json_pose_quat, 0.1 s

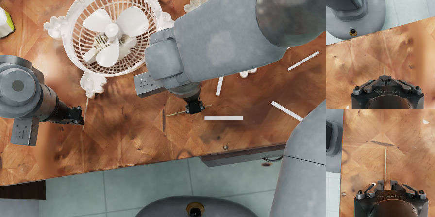R 381 -67 14, 0 0 -100, 96 26 0, 16. L 329 217 47, 1 1 -100, 7 100 1, 1. Camera 152 -196 868, 25 24 -94, 5 -97 -23
{"right": {"position": [0.381, -0.067, 0.014], "rotation": [0.002, -0.607, -0.795, 0.000], "gripper": 0.016}, "left": {"position": [0.329, 0.217, 0.047], "rotation": [0.005, 0.037, 0.999, 0.003], "gripper": 0.001}}

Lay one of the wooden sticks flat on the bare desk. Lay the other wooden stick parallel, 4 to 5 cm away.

{"right": {"position": [0.382, -0.069, 0.024], "rotation": [0.002, -0.609, -0.794, 0.000], "gripper": 0.017}, "left": {"position": [0.300, 0.200, 0.046], "rotation": [0.001, 0.090, 0.996, 0.001], "gripper": 0.000}}
